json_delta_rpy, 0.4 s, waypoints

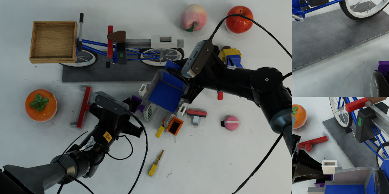R 442 -67 181, 40 75 -52, 88 -47 0, 14. L 399 42 47, 77 -41 -49, -45 -89 3, 5. Camera 96 -8 934, 34 1 -94, 2 -100 0

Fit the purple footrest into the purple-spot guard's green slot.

{"right": {"position": {"x": 9.6, "y": -6.1, "z": -4.7}, "rotation": {"roll": -0.4, "pitch": 0.0, "yaw": -2.0}, "grip": 0.00}, "left": {"position": {"x": -4.3, "y": -9.6, "z": -2.3}, "rotation": {"roll": 0.0, "pitch": -0.1, "yaw": 0.0}, "grip": 0.00}}
